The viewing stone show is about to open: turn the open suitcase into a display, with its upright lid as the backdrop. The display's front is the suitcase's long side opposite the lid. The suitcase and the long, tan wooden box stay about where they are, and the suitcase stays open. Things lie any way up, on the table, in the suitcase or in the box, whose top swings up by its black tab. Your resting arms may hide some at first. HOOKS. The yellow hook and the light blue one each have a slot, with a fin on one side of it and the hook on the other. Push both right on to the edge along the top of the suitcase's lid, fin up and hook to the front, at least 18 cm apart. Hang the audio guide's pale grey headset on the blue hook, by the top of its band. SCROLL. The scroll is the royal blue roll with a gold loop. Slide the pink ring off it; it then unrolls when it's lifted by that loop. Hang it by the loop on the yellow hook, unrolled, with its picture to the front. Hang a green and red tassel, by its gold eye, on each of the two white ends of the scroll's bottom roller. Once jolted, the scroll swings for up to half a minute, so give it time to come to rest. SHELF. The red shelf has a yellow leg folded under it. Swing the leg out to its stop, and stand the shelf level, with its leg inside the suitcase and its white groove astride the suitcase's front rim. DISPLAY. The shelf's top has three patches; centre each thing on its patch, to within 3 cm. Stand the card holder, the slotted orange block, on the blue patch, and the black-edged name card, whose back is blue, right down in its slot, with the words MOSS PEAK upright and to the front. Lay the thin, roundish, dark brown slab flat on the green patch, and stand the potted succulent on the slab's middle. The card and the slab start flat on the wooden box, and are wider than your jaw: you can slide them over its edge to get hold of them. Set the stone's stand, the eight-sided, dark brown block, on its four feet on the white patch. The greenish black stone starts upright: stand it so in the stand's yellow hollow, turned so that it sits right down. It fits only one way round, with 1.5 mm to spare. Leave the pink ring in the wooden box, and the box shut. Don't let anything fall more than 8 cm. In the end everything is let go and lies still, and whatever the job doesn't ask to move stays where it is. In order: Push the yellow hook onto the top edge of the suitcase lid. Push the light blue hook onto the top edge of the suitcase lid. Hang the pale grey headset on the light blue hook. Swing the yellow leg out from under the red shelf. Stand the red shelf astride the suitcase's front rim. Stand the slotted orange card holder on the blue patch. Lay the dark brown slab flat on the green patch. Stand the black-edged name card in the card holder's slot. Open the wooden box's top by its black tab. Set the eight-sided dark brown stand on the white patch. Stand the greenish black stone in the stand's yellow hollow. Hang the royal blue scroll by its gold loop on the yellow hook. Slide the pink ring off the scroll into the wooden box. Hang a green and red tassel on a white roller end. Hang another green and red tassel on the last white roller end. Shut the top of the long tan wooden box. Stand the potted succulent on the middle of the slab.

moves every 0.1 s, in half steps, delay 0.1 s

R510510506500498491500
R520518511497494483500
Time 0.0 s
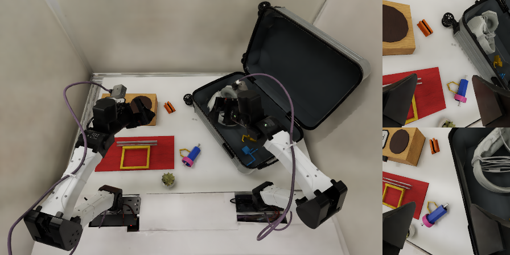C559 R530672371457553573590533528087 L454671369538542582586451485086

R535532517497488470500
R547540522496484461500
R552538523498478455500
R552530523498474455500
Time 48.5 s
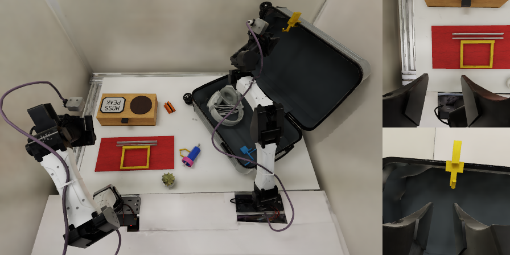C559 R586628435577462552553491416031 L405669341496575566600500506051

R495474466
R498474469
R505474472
R510476476
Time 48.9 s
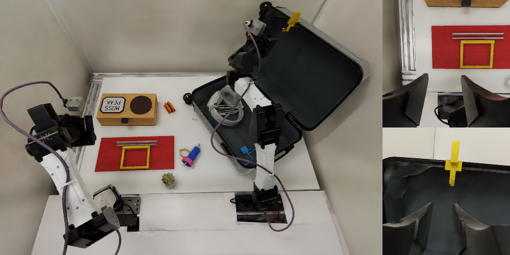C559 R584628434577462552553492415031 L405669341496575566600500506051

R511476478
R511476478
R511474478
R510476481
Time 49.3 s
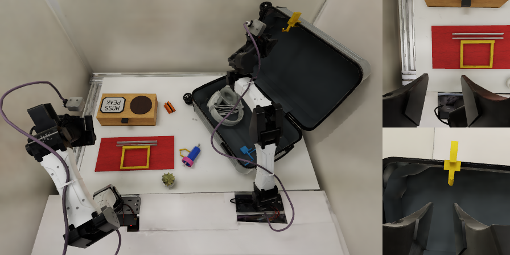C559 R584627433577462551552492415031 L405669341496575566600500506051

R507484487
R503498498
R501512506493500499500
R500518512492500498500
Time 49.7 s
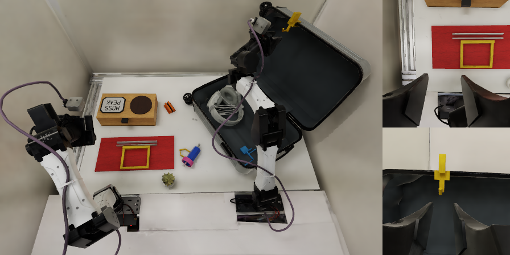C559 R585623430578462550552495415031 L405669341496575566600500506051

R499514510495500498500
R501506506
R500504504
R500504504
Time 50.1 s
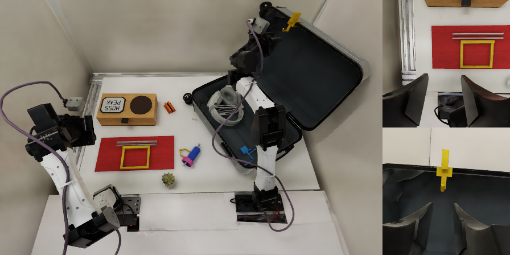C559 R585624430578463551552492415031 L405669341496575566600500506051

R498502505
R498502504
R498502504
R499502503
R500502504
R500502504
R498502504
R498502504
R498502504
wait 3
R502496499
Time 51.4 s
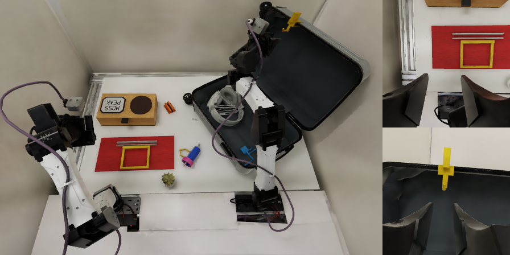C559 R585625431578463551552492415031 L405669341496575566600500506051

R501496497
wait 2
R505518502492502502500
R511538503482504505500
R514568504470502508500
R516596505457502509500
R519582496461502508500
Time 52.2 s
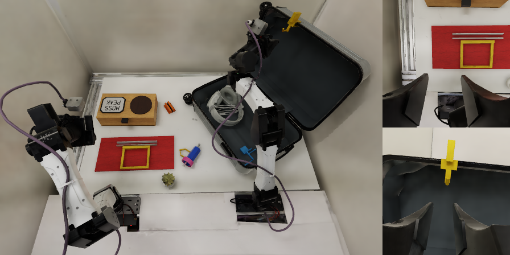C559 R584633434578469555553483417031 L405669341496575566600500506051

R525568483464502509500
R531558473465500511500
R529542470471500510500
R530552467469496511506
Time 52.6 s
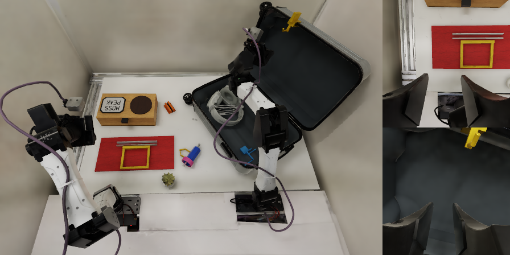C559 R587645434578483561554468422031 L405669341496575566600500506051

R528566468466492513506
R523562471471492510500
R522564467471488514500
R521570460470486519500
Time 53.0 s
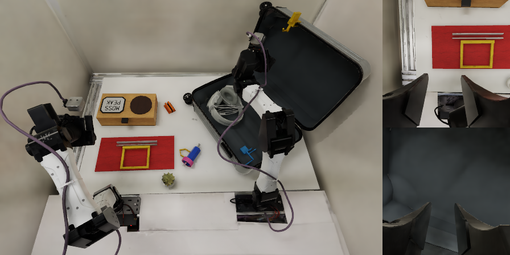C559 R589654432576495565558460429036 L405669341496575566600500506051

R518558462475488517500
R519560452476488523500
R515566445476488527500
R513558449479490523500
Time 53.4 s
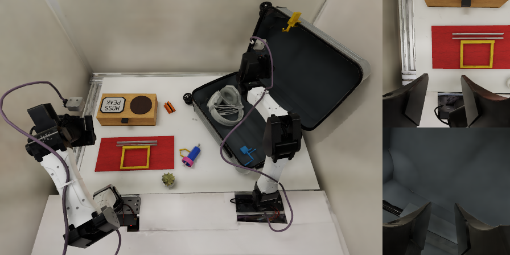C559 R591665428569511571568456441036 L405669341496575566600500506051

R512560440479492528505
R509564435479494532505
R509556440482496529500
R509556431481500531500
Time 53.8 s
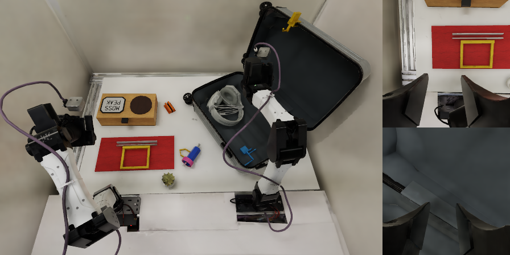C559 R591674422563529572576459450041 L405669341496575566600500506051

R507558427481500536500
R505550433484502529500
R505552424482504533500
R501554421483506535500
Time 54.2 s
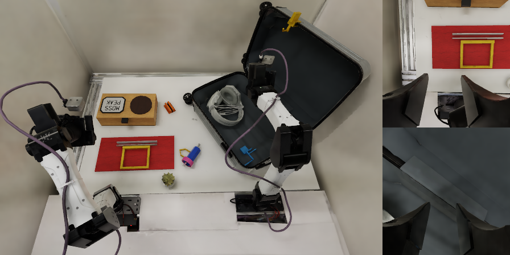C559 R591682415556544570583466455041 L405669341496575566600500506051

R502544430485508531500
R501546421484510532505
R497548417483512535505
R500540427486512528500
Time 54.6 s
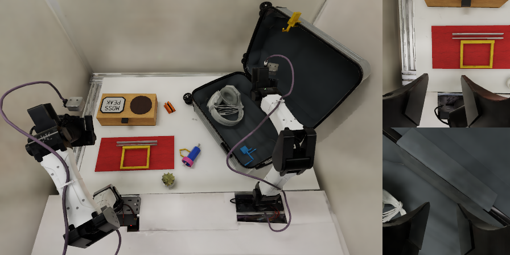C559 R590689407549559564587476456045 L405669341496575566600500506051

R498542419484516532500
R496544415483518535500
R497538426485516527500
R495542418482518529500
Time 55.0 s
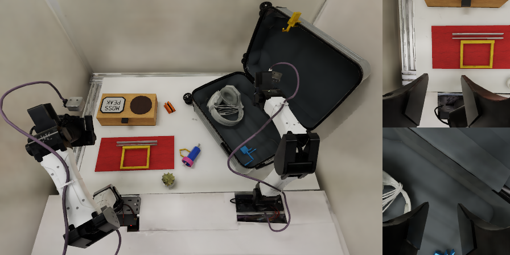C559 R589696397542572556587486453045 L405669341496575566600500506051

R490542414481522531500
R494534425484518525500
R495536418483522526500
R492538413482524529500
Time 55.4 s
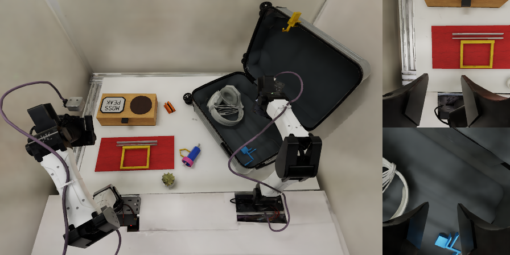C559 R587701389535581547585494448045 L405669341496575566600500506051

R486544402477530532500
R484546394473532534500
R479546394471534535500
R478546393470534533500
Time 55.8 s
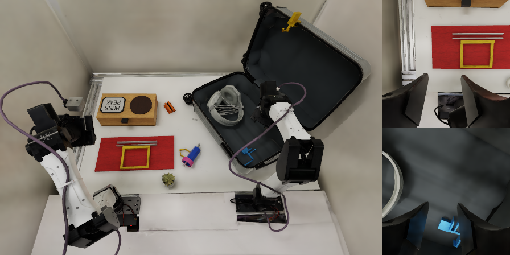C559 R584707378525591534579501438045 L405669341496575566600500506051

R487532416476528523500
R486528423477526520500
R487524429479524516500
R489528428479524516500
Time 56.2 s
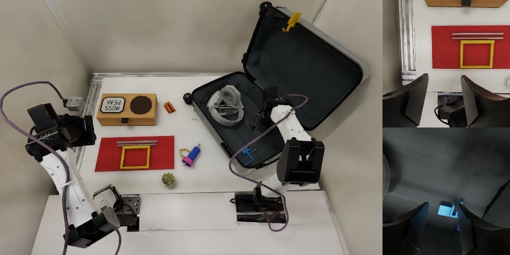C559 R581711370517596522570504429045 L405669341496575566600500506051

R492522438481520511500
R495516446484518509500
R495514450486516508500
R496516449485516506500
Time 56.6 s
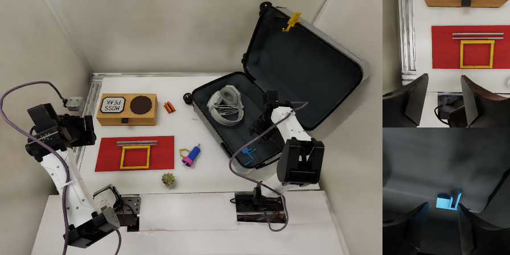C559 R579714365511598514565504424045 L405669341496575566600500506051

R498516448485514506500
R500514452486512503500
R501512453486512503500
R501512453486512503500
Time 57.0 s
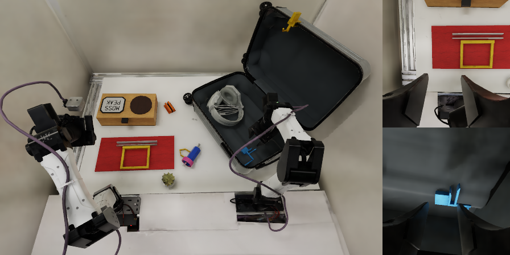C559 R578715362508599510561503421045 L405669341496575566600500506051

R502512455488512502500
R504512459488508500500
R504508463490506499500
R505504468492504498500
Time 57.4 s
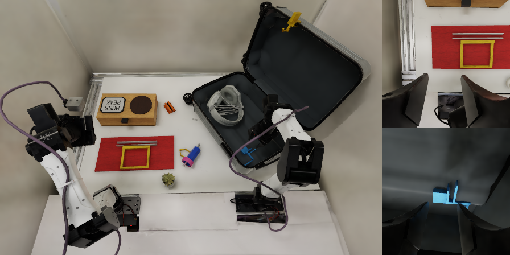C559 R577716360506600508559503419045 L405669341496575566600500506051

R506504469494504497500
R507504468494504497500
R508504473494504497500
R508502482495502496500
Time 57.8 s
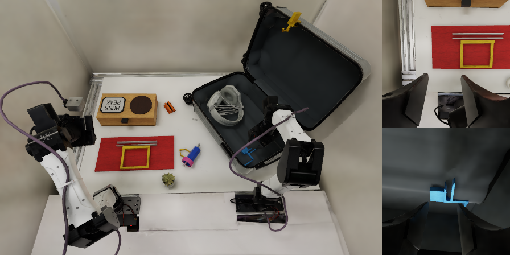C559 R577716357506600506558501418045 L405669341496575566600500506051

R507502492
R505502497
R504502500
hold
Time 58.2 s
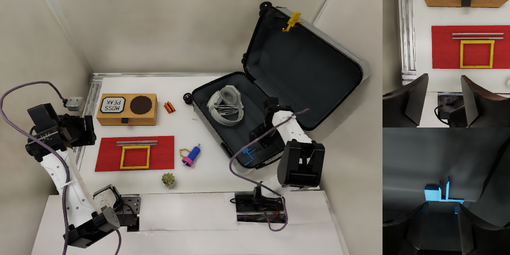C559 R578717356507600504557499418045 L405669341496575566600500506051

hold
hold
hold
hold
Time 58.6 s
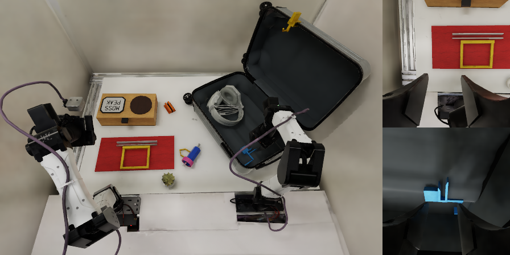C559 R578717356508600504557499418045 L405669341496575566600500506051

R493484520507500505500
R489466538515500510500
R488464544515500514500
R488464548513500515500
R492484527505500513500
R496504509495500512500
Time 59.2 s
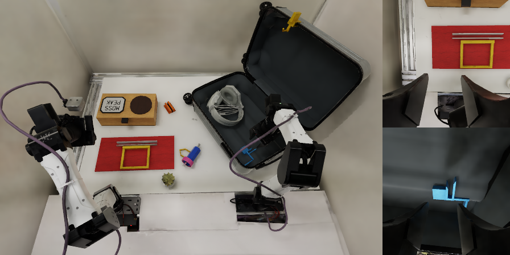C559 R578713360504599510556506417045 L405669341496575566600500506051

R498518497489498509500
R500522496488498507500
R499520494490496506500
R498520492490496506500
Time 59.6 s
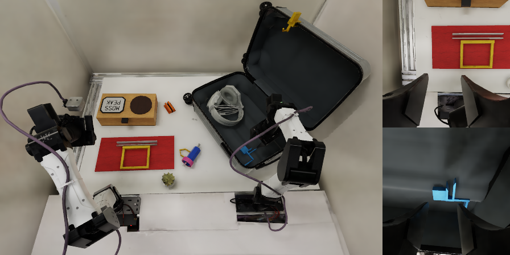C559 R579715360503600506555503416045 L405669341496575566600500506051

R499522489488498507500
R498524485485498506500
R498524485488496507500
R496518489490496506500
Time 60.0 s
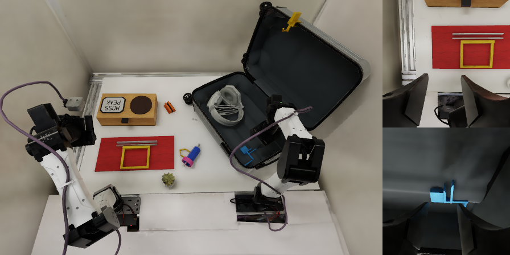C559 R579717359503600502554501416045 L405669341496575566600500506051

R495514491492496507500
R495510496494496506500
R494510497494496506500
R494508497494496506500
R494508497494496506500
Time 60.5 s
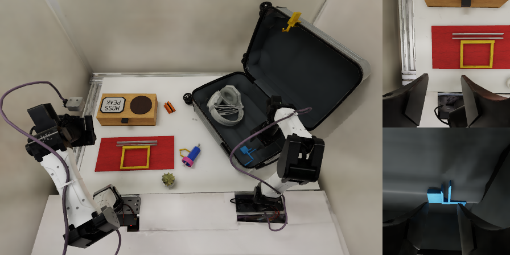C559 R579718358502600501554500416045 L405669341496575566600500506051

R496508498496496505500
R497502499
hold
hold
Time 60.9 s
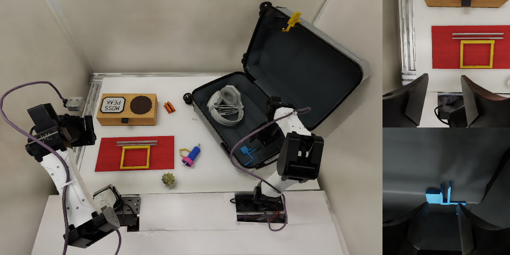C559 R579719358500600499556499417045 L405669341496575566600500506051

hold
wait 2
R492480514510500501500
R484460528519498501500
R479450532525496500500
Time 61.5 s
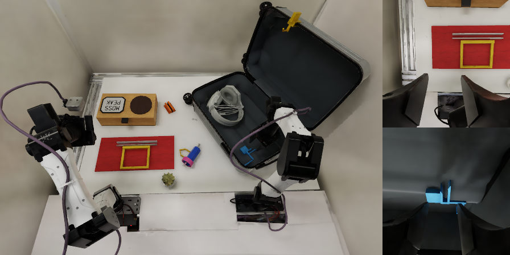C559 R578719358499600499556500417045 L405669341496575566600500506051

R480442537530496497500
R486460524524496493500
R493482511514498492500
R502500503506502490500
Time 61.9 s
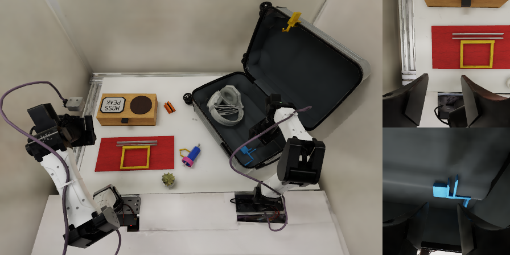C559 R576714359500600507559505419045 L405669341496575566600500506051

R504508500501502490500
R506512494500502488500
R505516493499502489500
R504518491499502489500
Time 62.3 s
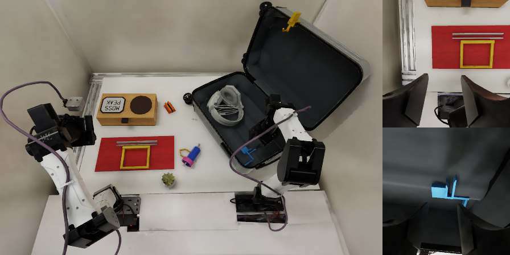C559 R577715358502600505559502419045 L405669341496575566600500506051

R503516494499502489500
R505514497501500490500
R504510502502500492500
R503508505503502494500
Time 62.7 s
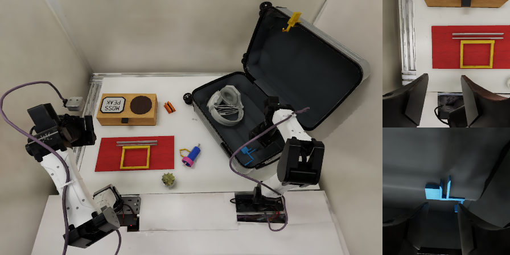C559 R578717356504600502559499419045 L405669341496575566600500506051

R502506508505502493500
R502506508505500493500
R502506508505500493500
R499506507506500494500
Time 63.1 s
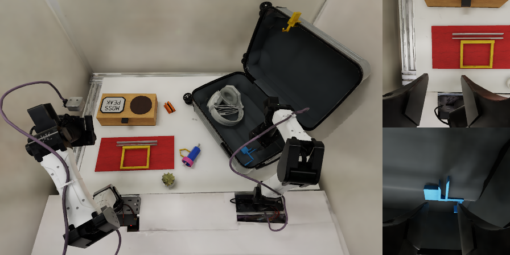C559 R578717356505600502559499419045 L405669341496575566600500506051

R499504507504502495500
R501500506
R501498506
R502496503
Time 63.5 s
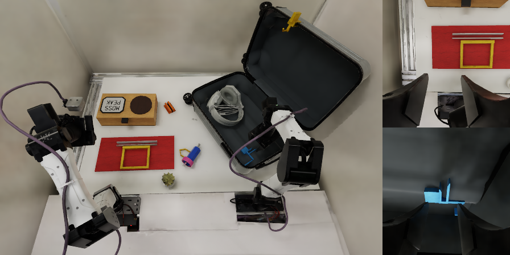C559 R578718357507600503558498419045 L405669341496575566600500506051

hold
hold
hold
hold
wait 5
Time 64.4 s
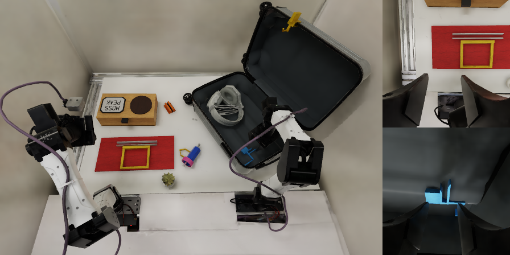C559 R578718357508600504558499419045 L405669341496575566600500506051

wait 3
R500508500498502505500
R501518497499504510500
R500532496496506514500
R498546492493508516500
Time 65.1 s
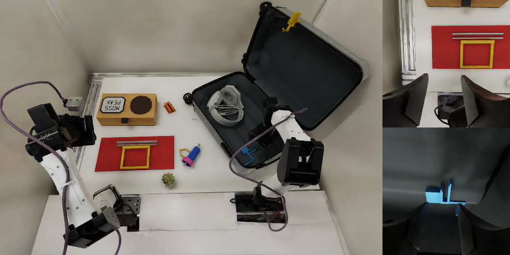C559 R578718357506600504557500418045 L405669341496575566600500506051

R499542494493504513500
R496546498494502510500
R497546499496500509500
R497546499495500507500
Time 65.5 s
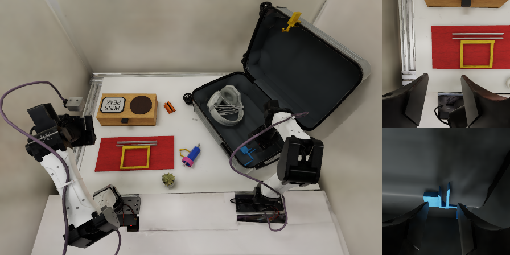C559 R578722356502600503555501417045 L405669341496575566600500506051

R499538498497500506500
R500534500496500505500
R499534498
R501536497496500505500
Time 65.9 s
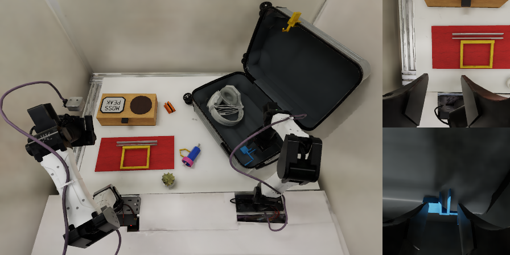C559 R578725357502600503555502417045 L405669341496575566600500506051

R499540494496500505500
R499538494496500505500
R500532496496500505500
R501526497495500503500
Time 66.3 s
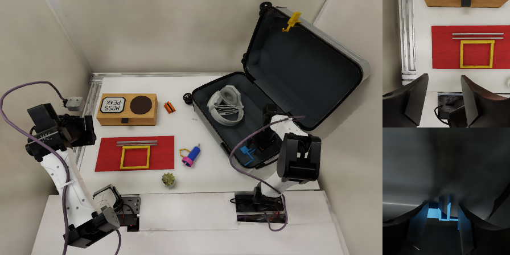C559 R577728357501600504555502417045 L405669341496575566600500506051

R500522496495500503500
R501520493493500504500
R501520493493500504500
R500520491493500504500
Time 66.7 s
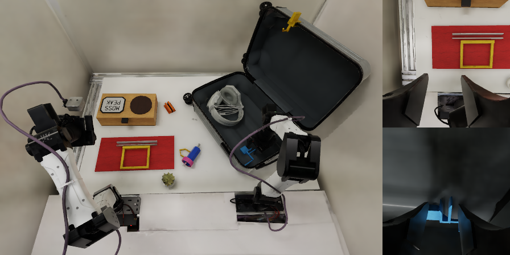C559 R577729357501600504555502417045 L405669341496575566600500506051

R501518493495500503500
R500510496
hold
hold
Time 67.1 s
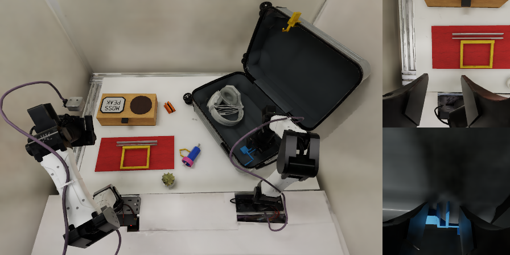C559 R577731356500600501555501417045 L405669341496575566600500506051

R500500500500500500460
R501500497500500500460
R501500497500500500467
R501500497500500500483
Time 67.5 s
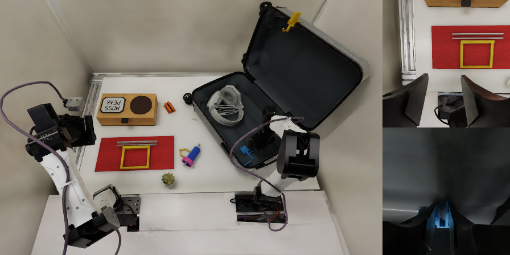C559 R577731356500600501555501417018 L405669341496575566600500506051

R499500498500500500482
R499500498500500500482
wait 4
R499482498 L521496509501504493500
R499464498 L540490519498508485500
R500440500 L565484530496514477500
R501418502 L579476534495514471500
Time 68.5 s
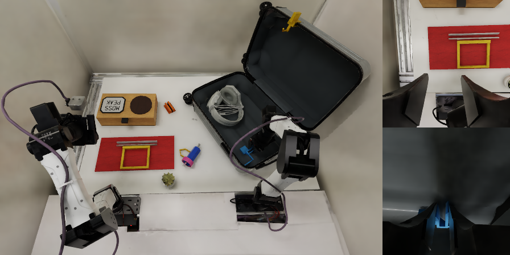C559 R577730355500600500555500417018 L410668343502575566600497501051

R500410509 L573478528493510472500
R500408512506500499490 L576480521489506469500
R497412506504498500490 L582478518488506467500
R496420505 L580474515489506469500
